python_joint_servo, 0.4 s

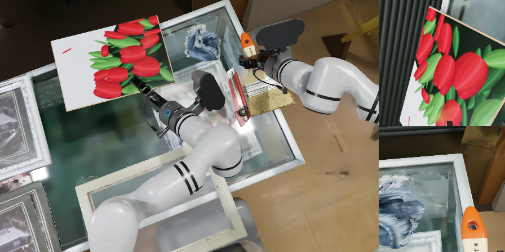R joints 69 44 -155 -95 74 47 66, 505 -280 23, 58 -3 -81, -6 -100 0, 53. L joints -108 -105 144 58 -47 -95 -16, 512 31 44, 72 33 -61, -56 -24 -79, 62. Camera 248 1 755, 18 -7 -98, -36 -93 0
right.servo_j([1.208, 0.762, -2.709, -1.663, 1.300, 0.828, 1.147])
right.gripper.move(0.053)
left.servo_j([-1.888, -1.837, 2.516, 1.017, -0.821, -1.660, -0.275])
left.gripper.move(0.062)

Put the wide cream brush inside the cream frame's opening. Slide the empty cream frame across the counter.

right.servo_j([1.208, 0.763, -2.710, -1.662, 1.299, 0.827, 1.147])
right.gripper.move(0.052)
left.servo_j([-1.880, -1.650, 2.378, 1.237, -0.984, -1.754, -0.167])
